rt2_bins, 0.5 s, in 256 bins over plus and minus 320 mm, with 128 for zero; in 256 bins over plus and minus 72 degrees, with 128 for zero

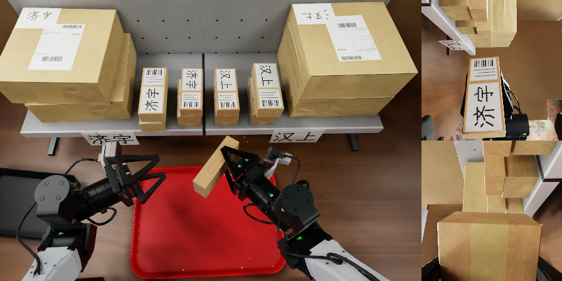R 295 -38 230, 74 67 -5, -4 -2 -100, 56. L 257 111 246, 48 -88 -1, 1 0 100, 93. Camera 51 0 784, 46 -1 -89, 1 -100 1

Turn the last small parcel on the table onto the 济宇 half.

0 128 128 128 128 127 128 210 128 128 128 128 128 128 0
